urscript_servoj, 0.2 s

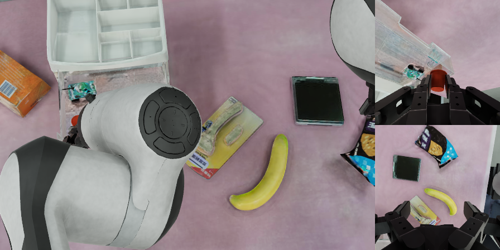R joints 0 -41 0 -154 -1 113 45, 329 -256 309, 0 -1 -100, -100 -1 0, 85. L joints 20 -62 -67 -171 -28 142 75, 340 171 226, 43 44 -79, -74 67 -3, 22. Camera 5 30 860, 45 -4 -89, -9 -100 0
servoj([-0.0034, -0.7197, -0.0010, -2.6851, -0.0133, 1.9676, 0.7768]) # right
rq_move(0) # right
servoj([0.3418, -1.0778, -1.1612, -2.9836, -0.4900, 2.4732, 1.3061]) # left
rq_move(189) # left

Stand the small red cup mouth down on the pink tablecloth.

servoj([0.3401, -1.2143, -1.1922, -2.9535, -0.4880, 2.2419, 1.0935]) # left
rq_move(254) # left
